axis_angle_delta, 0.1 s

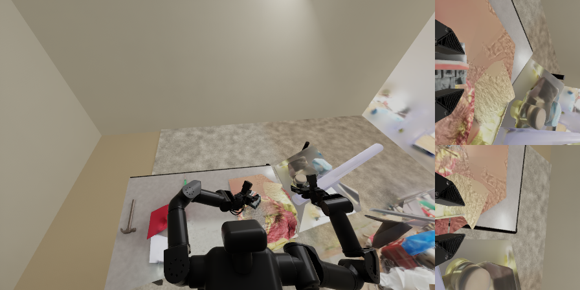R 510 -457 221, 72 17 -67, 23 -97 0, 39. L 497 -177 152, 54 -59 -61, -67 -73 12, 49. Camera -117 77 1276, 71 0 -71, -1 -100 -1

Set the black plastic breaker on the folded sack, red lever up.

right gripper: 4.0
left position: 0.2 -0.1 0.7; rotation: -0.55 -0.80 0.23 0.3; gripper: 4.9
